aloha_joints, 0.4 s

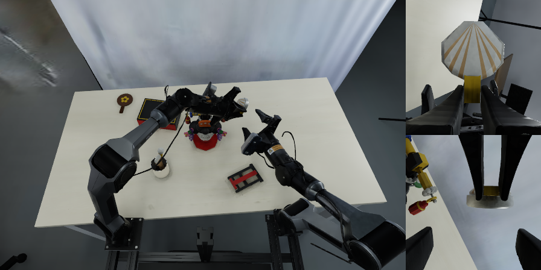R joints 27 55 -19 20 -24 -74, 289 -182 276, 94 31 -16, 29 -46 84, 77. L joints -38 107 -96 -58 46 -29, 312 -142 308, 14 -86 -50, 21 -46 86, 14. Camera -161 4 934, 53 -2 -85, -5 -100 -1
[-0.672, 1.865, -1.670, -1.008, 0.799, -0.502, 0.14, 0.479, 0.962, -0.328, 0.343, -0.412, -1.287, 0.77]

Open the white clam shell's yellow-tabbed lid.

[-0.675, 1.909, -1.687, -1.024, 0.852, -0.544, 0.00, 0.479, 0.962, -0.328, 0.343, -0.412, -1.287, 0.77]
